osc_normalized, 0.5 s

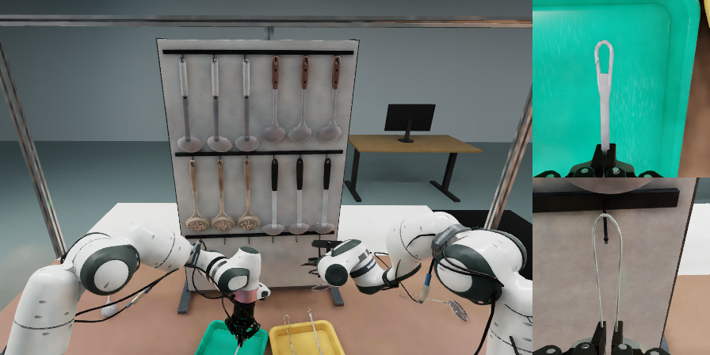R 640 -227 250, 86 -5 -50, -6 -100 1, 11. L 362 99 97, -25 10 -96, -24 -97 -4, 6. Camera -394 -2 1057, 92 1 -38, 2 -100 0

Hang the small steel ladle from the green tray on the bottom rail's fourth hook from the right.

[0.000, 0.000, 0.000, 0.000, 0.000, 0.000, 1.00, 0.002, 0.001, 0.002, 0.004, -0.002, 0.011, 1.00]
